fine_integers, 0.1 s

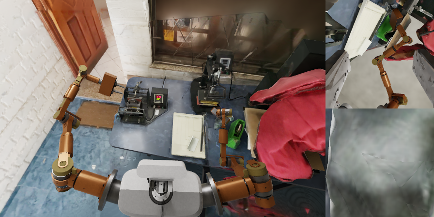R 625 -493 21, 35 -37 -86, -72 -70 0, 70. L 662 317 303, -10 -91 -40, 45 -40 80, 41. Camera -140 -3 1265, 56 1 -83, 4 -100 1
62528,-49282,2052,26194,-11028,7175,6968,66162,31697,30256,19637,4071,-4024,4148

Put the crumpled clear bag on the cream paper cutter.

62819,-49590,1395,26184,-11074,7184,6939,66154,31681,30258,19638,4078,-4030,4224
